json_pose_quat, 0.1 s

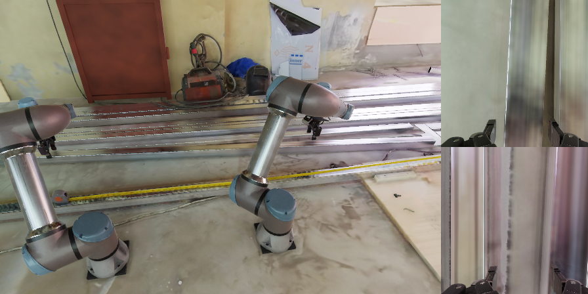R 578 -727 63, 0 0 -100, -100 4 0, 67. L 641 715 60, 0 0 -100, 100 -4 0, 66. Camera -620 -10 1003, 77 -12 -62, -15 -99 0
{"right": {"position": [0.578, -0.727, 0.063], "rotation": [0.002, -0.694, 0.720, 0.001], "gripper": 0.067}, "left": {"position": [0.641, 0.715, 0.060], "rotation": [0.000, 0.721, 0.693, 0.001], "gripper": 0.066}}

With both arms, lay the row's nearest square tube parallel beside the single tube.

{"right": {"position": [0.576, -0.728, 0.043], "rotation": [0.002, -0.693, 0.721, 0.001], "gripper": 0.066}, "left": {"position": [0.643, 0.714, 0.039], "rotation": [0.000, 0.722, 0.692, 0.000]}}
